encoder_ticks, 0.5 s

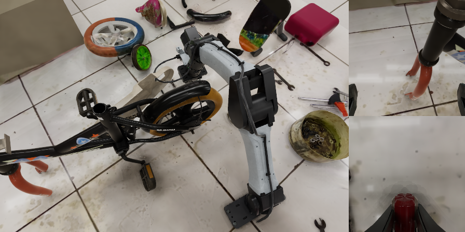R joints -4 137 115 -54 -4 -2, 519 -249 19, 23 6 -97, -3 -100 -6, 20. L joints 52 69 76 -52 41 34, 276 389 304, 84 0 -54, 0 -100 0, 98. Camera 112 17 702, 37 -19 -91, -45 -89 0
1999,3612,3355,1432,1999,2029,20,2635,2837,2910,1451,2516,2434,98

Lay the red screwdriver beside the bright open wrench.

2003,3612,3344,1448,1984,2018,10,2635,2837,2910,1451,2516,2434,98
